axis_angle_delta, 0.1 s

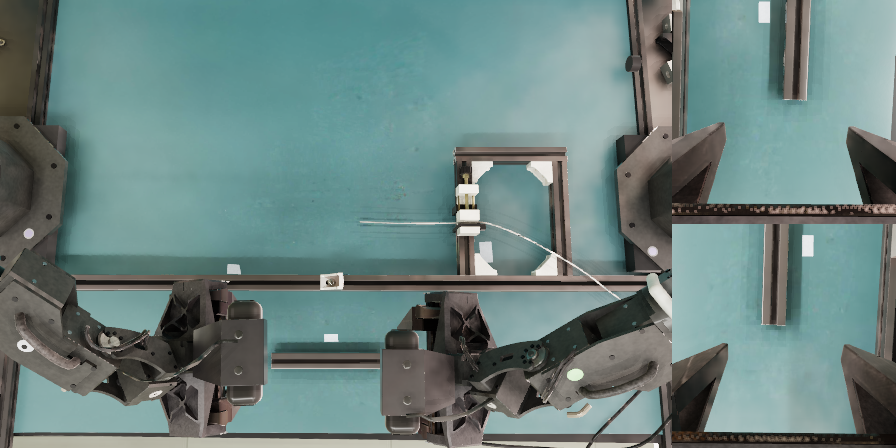R -208 -77 105, 0 48 -88, 100 0 0, 68. L -201 108 117, 0 -48 -88, -100 -4 2, 67. Camera -178 5 799, 18 0 -98, 1 -100 0

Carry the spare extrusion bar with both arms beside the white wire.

right position: -0.2 -0.4 0.1; rotation: -0.02 0.53 0.85 0.3
left position: -0.2 0.7 -1.1; rotation: 0.41 -0.69 -0.59 2.7; gripper: 6.7
